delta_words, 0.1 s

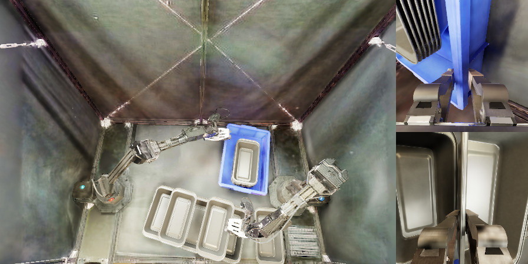R 139 1105 56, -51 86 6, -83 -51 21, 6. L 171 1161 539, 64 74 23, -77 61 18, 16. Camera 1239, 0 90 44, 100 -1 0

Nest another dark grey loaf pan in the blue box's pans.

R right 2 up 4 away 14 tipaway 0 close 6 L close 16
